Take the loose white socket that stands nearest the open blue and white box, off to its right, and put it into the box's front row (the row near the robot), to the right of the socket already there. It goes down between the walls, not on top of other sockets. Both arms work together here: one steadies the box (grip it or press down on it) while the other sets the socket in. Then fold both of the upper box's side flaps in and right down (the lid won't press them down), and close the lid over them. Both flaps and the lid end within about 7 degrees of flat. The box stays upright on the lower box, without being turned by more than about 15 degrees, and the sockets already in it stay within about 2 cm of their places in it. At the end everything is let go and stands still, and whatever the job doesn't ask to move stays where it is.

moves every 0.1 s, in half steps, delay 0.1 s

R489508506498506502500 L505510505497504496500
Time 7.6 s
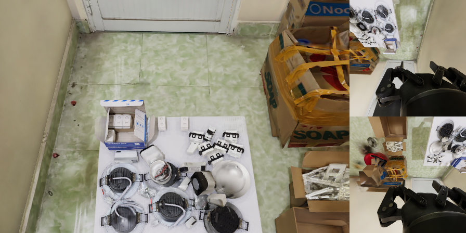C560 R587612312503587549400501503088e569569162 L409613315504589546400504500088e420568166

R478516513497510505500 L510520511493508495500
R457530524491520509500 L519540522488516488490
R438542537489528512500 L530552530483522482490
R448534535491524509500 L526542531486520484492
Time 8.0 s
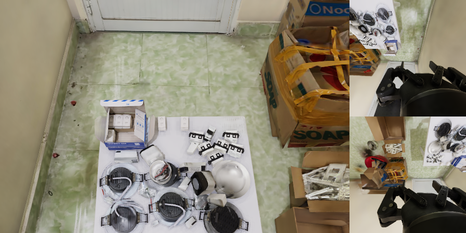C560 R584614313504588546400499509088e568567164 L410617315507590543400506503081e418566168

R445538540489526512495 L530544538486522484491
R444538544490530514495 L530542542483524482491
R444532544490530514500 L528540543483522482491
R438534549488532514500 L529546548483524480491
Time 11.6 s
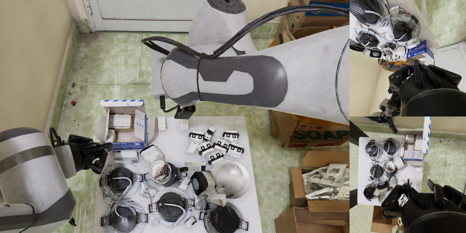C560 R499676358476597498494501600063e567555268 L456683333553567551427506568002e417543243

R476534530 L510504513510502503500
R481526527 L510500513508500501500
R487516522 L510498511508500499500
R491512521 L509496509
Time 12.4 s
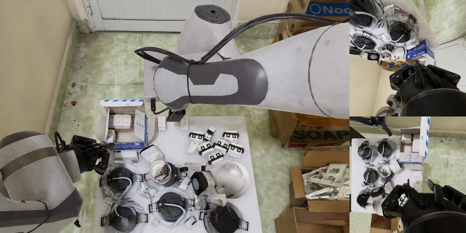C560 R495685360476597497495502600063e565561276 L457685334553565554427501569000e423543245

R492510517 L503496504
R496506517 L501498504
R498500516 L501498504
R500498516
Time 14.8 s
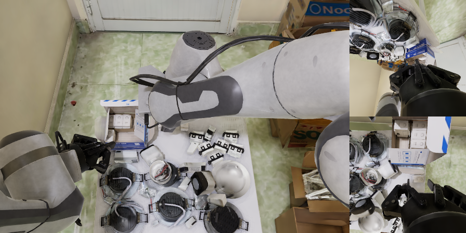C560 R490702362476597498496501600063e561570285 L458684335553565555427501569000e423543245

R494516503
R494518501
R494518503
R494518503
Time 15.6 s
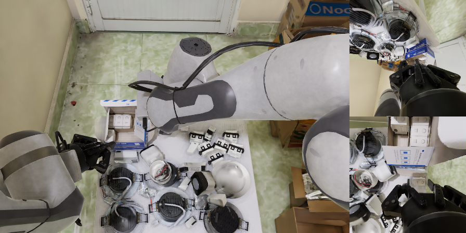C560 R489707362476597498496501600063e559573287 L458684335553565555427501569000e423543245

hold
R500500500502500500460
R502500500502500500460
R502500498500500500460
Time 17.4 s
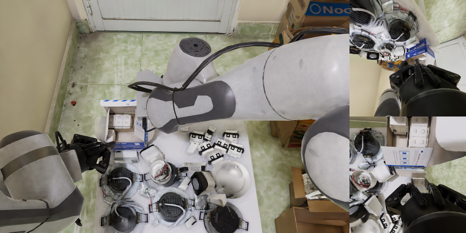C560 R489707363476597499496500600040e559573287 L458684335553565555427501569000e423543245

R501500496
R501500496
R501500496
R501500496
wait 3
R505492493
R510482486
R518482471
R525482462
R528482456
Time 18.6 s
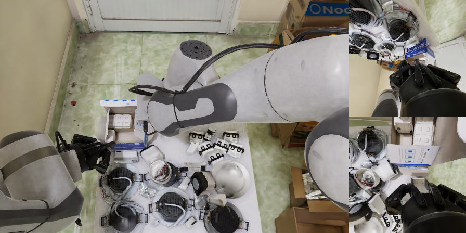C560 R490707359477597498495501600040e559572285 L458684335553565555427501569000e423543245

R530482453
R528484456
R526484458
R517490473
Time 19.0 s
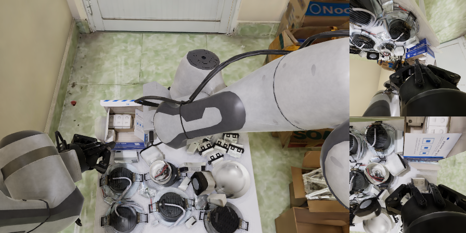C560 R495707352478598498497501600040e561568282 L458684335553565555427501569000e423543245

R508498487
hold
R498498502
R497498505501498504515
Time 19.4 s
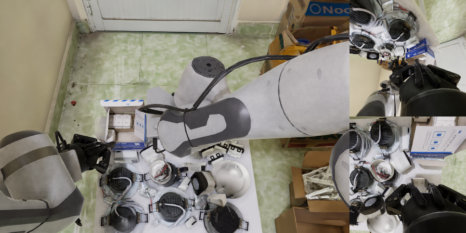C560 R497707349478598499497501600040e562565280 L458684335553565555427501569000e423543245

R497496505501498504515
R497496505501498504515
R497496506501498504509
R496492513
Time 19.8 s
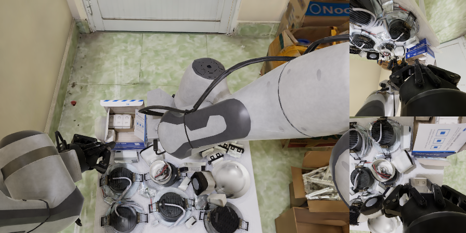C560 R497708348478598498497501600055e562565280 L458684335553565555427501569000e423543245

R496492513
R493492511
R493494509
R493494507
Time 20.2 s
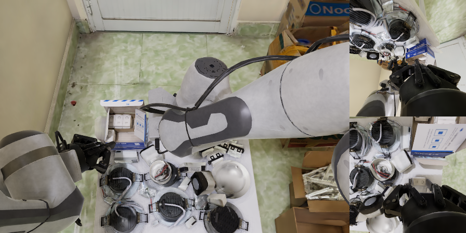C560 R497707349477597498496501600055e562565280 L458684335553565555427501569000e423543245

R495496505
hold
R504488501
R508476499
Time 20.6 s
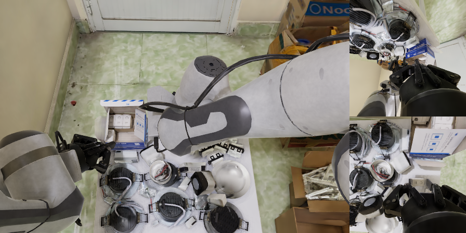C560 R496706350476597499496500600055e562565280 L458684335553565555427501569000e423543245

R512456498
R518440496
R517434494502500488495
R515434492507500477495
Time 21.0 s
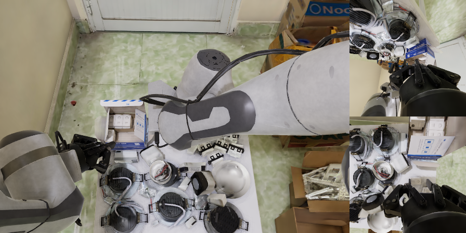C560 R496701351475597500496499600054e563563278 L458684335553565555427501569000e423543245

R509440489512502468491
R507446489517502459494
R505456489515504462493
R507464495513504466500
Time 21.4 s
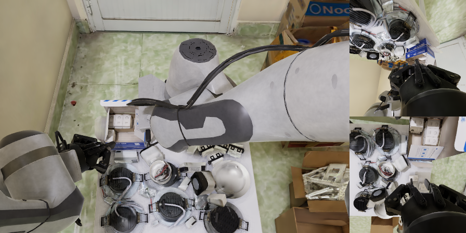C560 R496692351487599505495494600044e559558271 L458684335553565555427501569000e423543245

R512476500511468474500
R517488506509434479500
R519496507507396479500
R519502507505372479500
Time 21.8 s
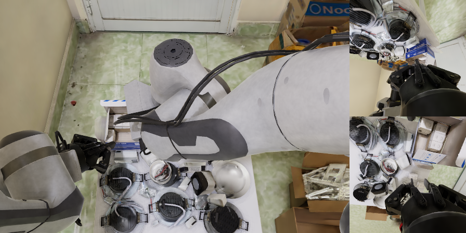C560 R495688350497599510474490596041e556556267 L458684335553565555427501569000e423543245

R515502504503358479500
R513502504501352480500
R510506503501356480500
R508508503501364482500
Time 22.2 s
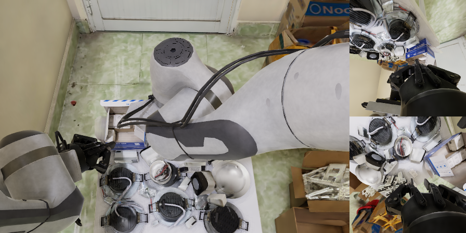C560 R496688350498599510417493555041e558556267 L458684335553565555427501569000e423543245

R505510505502392486500
R505512505500418488500
R505510505501452492500
R503510506501474494500
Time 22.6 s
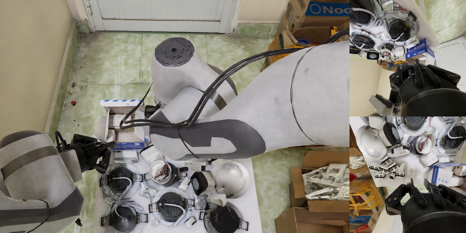C560 R497687350498599510400497505041e560556268 L458684335553565555427501569000e423543245

R503510506501486494500
R503508506501492496500
R503508508501496496500
R503508508
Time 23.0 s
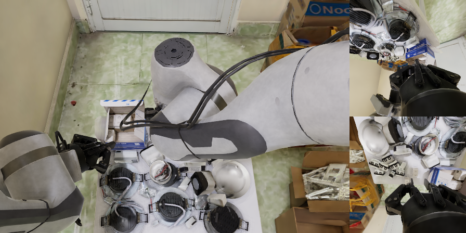C560 R497688350498599510400498497041e561556269 L458684335553565555427501569000e423543245

R503508508
R501506506
R501504504
hold
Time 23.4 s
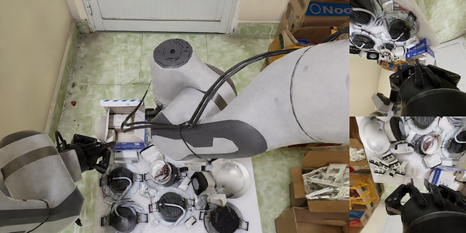C560 R497689350499599511400500495041e561557270 L458684335553565555427501569000e423543245

hold
hold
hold
hold
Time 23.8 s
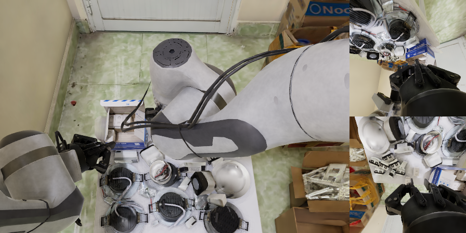C560 R497689351499599511400500496041e561557270 L458684335553565555427501569000e423543245

hold
hold
R500516498 L506506511
R500534498 L509514521
R498558498 L515522534
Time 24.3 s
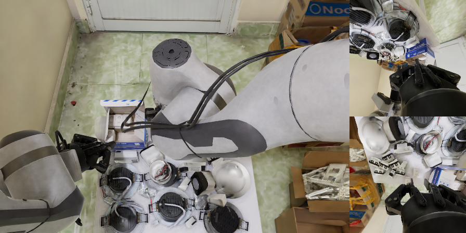C560 R497689351500599511400500496041e560557271 L458684336553565555427501569000e424543246

R496576501 L518532542500498502500
R494564503 L513532535
R493558505 L502532526
R491550509 L491526519
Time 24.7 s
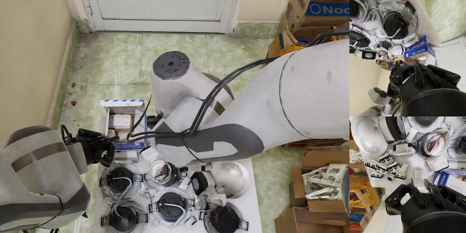C560 R498698349501600510400501497041e560561274 L460686340553565555427501569000e432545249

R491536509 L490518516
R489534510 L481514511
R491532509 L475510510
R491526509 L477506507
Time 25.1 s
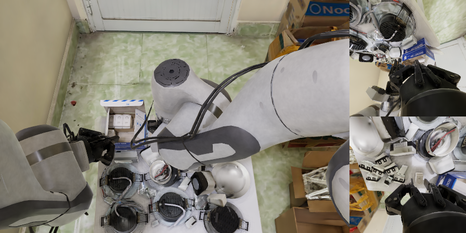C560 R498703349501600509400501497041e559563278 L459689341551566555427500568000e437546251

R493518509 L477508507
R493512507 L480510505
R493506507 L484510502
R493504507 L490514501e536512511
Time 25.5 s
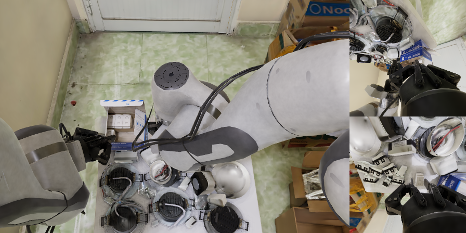C560 R498706350501600509400501497041e558565279 L456689342551566556426500568000e439547252

R493504507 L496518501e544516512
R495504505 L498518498
R496504503500498500460 L501522496
R498502502500498500460 L501522496
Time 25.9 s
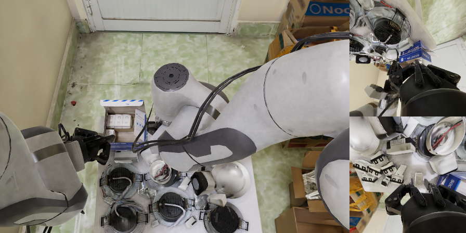C560 R497706350500599511400500496040e557565279 L456691343551565556426500568000e442548253

R500502502500500500462 L500518498
R500500502500500500471 L500514500
R502500500500500500479 L500512498
R500500498500500500479 L498512498
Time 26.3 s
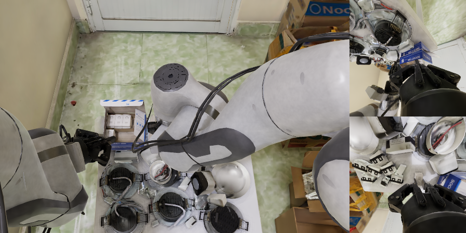C560 R497706351500599511400500496022e557565279 L456692343552565555427500568000e444549253

R500500498498500500479 L498512498
L498512498
L498512498
L495512497
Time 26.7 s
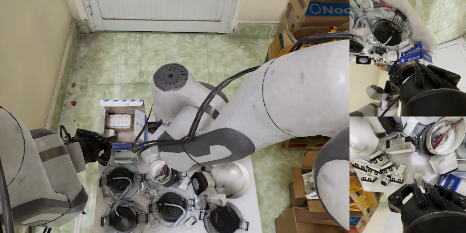C560 R497706351500599511400500496022e557565279 L457692343552564556427500568000e445549254

L495512495
L495512495
L495510493
L495510493
L495510493e516506502
L495510493e516506502
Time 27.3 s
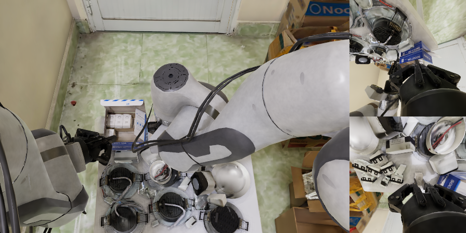C560 R497706351500599511400500496022e557565279 L457692343553564556427501568000e446549254

R502482498 L495512493
R502464498 L495512493
R502428500 L495512493
R506396499 L495512493
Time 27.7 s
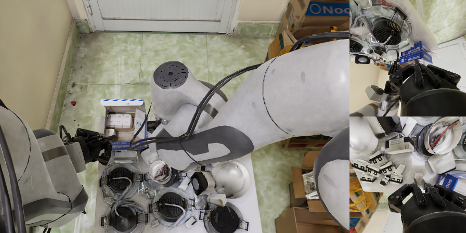C560 R496705351499600509400499496022e557564278 L457692343553564556427501568000e446550254

R510366497 L495512493
R513352492 L495512493
R499356478 L495510493
R481366466 L495512491
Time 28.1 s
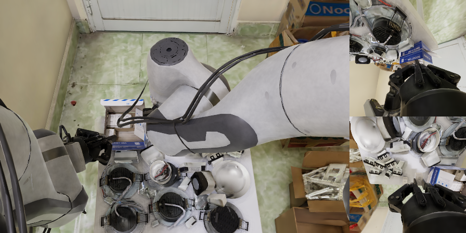C560 R494689352498600509400498496022e559559272 L457692343553564556427501568000e446550254

R457410468 L495512491
R438448476503502495490 L495512491
R434478489502506498490 L495510491
R425496496502508498490 L495510491
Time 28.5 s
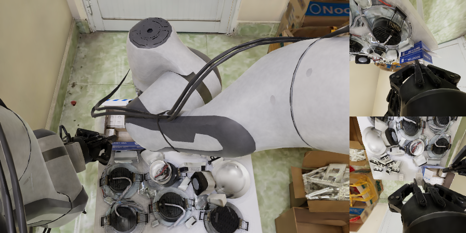C560 R486675348498600510400499495022e558554264 L457692343553564556427501568000e446550254

R418502505502508498490 L495512491
R421504513501508496490 L495512491
R420508519503510495490 L495512491
R416512522505510495490 L495510491
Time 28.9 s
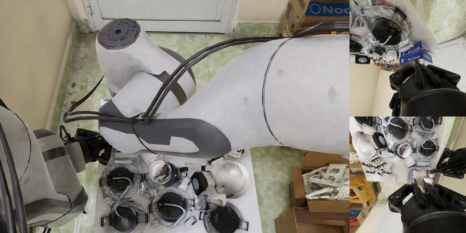C560 R474674346498600508400498497022e554557267 L457692343553564556427501568000e447550254

R431512524505508495490 L495510491
R457538522505508495490 L495512491
R481560525505506495490 L495512491
R502568526505506495490 L495512491
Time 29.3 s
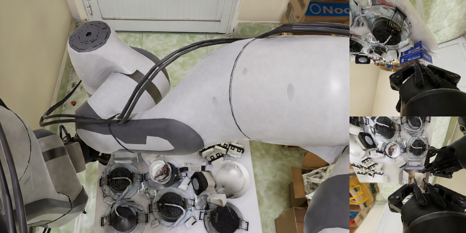C560 R463677346498600508400498499022e548562272 L457692343553564556427501568000e447550254

R506566525506504497490 L495510491
R501542522508504497490 L495510491
R499520520508504499490 L495512491
R506494517510504499490 L495512491
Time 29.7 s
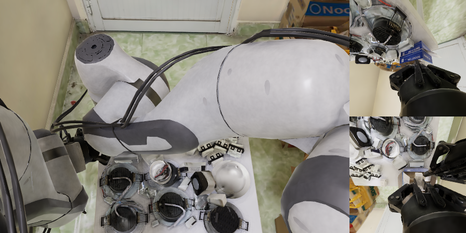C560 R464687347499600506400499500022e547566276 L457692343553564556427501568000e447550254

R520478515510504499490 L495512491
R534470515510504499490 L495510491
R550462511510502499490 L495510491
R564464507508502499490 L495512491
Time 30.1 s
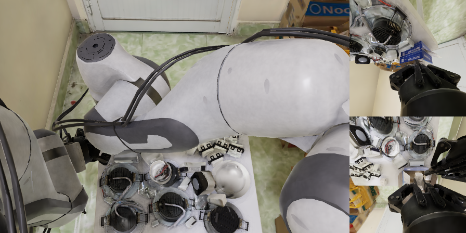C560 R465686349499600507400499500022e547566276 L457692343553564556427501568000e447550254

R572468498508500497490 L495512491
R570476492506500499490 L495512491
R563484487 L495510491
R537488487 L495512491
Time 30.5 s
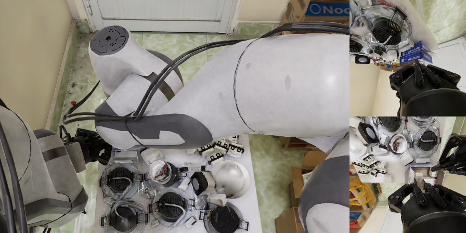C560 R472683351500600508400500501022e550563274 L457692343553564556427501568000e447550254

R510490486 L495512491
R482490486 L495512491
R466488489 L495512491
R462488491 L495512491
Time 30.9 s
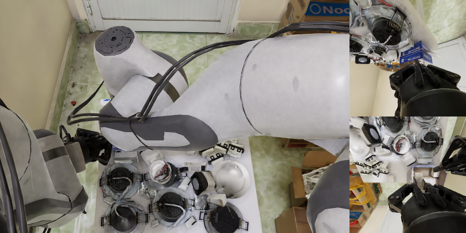C560 R473683350500600509400500500022e551562273 L457692343553564556427501568000e447550254

R465496497 L495512491
R472506502504506499490 L495512491
R478514505502506498490 L495512491
R483516508504506497490 L495512491
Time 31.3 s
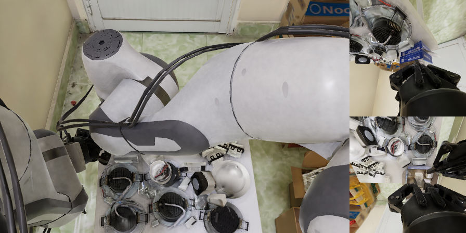C560 R468682348499600509400499499022e549562273 L457692343553564556427501568000e447550254

R491516511504504497490 L495510491
R496516513504504497490 L495510491
R498516512506504497490 L495512491
R500516512506504497490 L495512491
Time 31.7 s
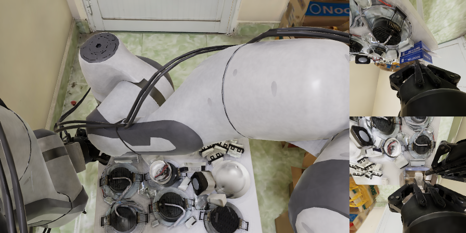C560 R466685348498600508400499499022e548564275 L457692343553564556427501568000e447550254

R500510512508504497490 L495512491
R500504514508504497490 L495510491
R500500514508504497490 L495512491
R500498514508504497490 L495512491
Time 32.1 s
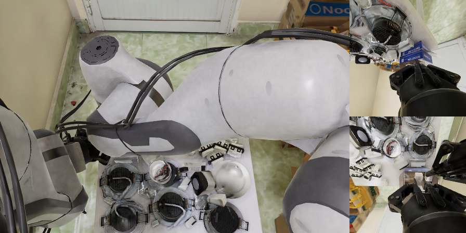C560 R466687347499600507400499500022e547565275 L457692343553564556427501568000e447550254

R502498514508504497490 L495510491
R502498514508504497490 L495510491
R501498510508502497490 L495510491
R501498506 L495512491
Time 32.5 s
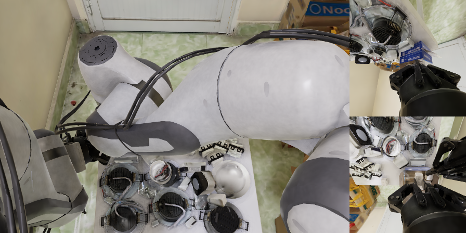C560 R466687349500600509400500501022e546566275 L457692343553564556427501568000e447550254

L495512491
L495512491
L495512491
L495512491
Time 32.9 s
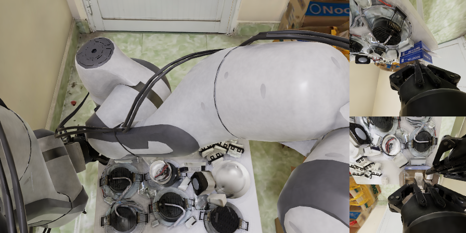C560 R465687349501599511400501501022e546566275 L457692343553564556427501568000e447550254

L495510491
L495512491
L495512491
R506504497 L495512491
R508508497500502500490 L495512491
R508516497 L495510491
R507522495 L495510491
R505530493 L495512491
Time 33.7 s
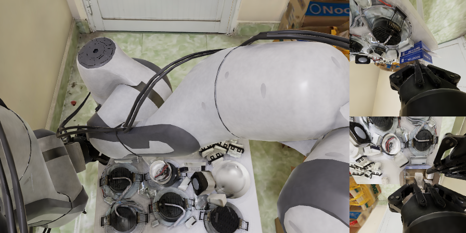C560 R466687350501599511400500502022e546566275 L457692343553564556427501568000e447550254

R503536494 L495512491
R501538494 L495512491
R499538494 L495512491
R499534494 L495512491
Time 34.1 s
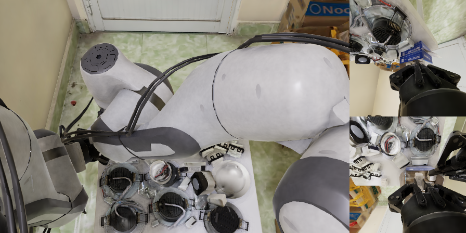C560 R467691349501599511400501502022e545567276 L457692343553563556427501568000e447550254

R500526498 L495512491
R500526498 L495512491
R500524498 L495512491
R500526498 L495512491
